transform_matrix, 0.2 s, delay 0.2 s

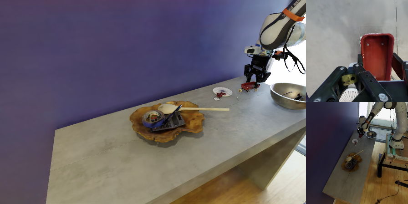R 541 -108 49, 0 0 -100, -98 19 0, 50. Camera 146 739 442, 74 -39 -54, -49 -87 -4
matrix: -0.194 -0.981 0.003 0.541 -0.981 0.194 0.003 -0.108 -0.004 -0.002 -1.000 0.049; gripper: 0.050

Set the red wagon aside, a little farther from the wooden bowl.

matrix: -0.195 -0.981 -0.003 0.544 -0.981 0.195 -0.005 -0.111 0.006 0.002 -1.000 0.044; gripper: 0.072
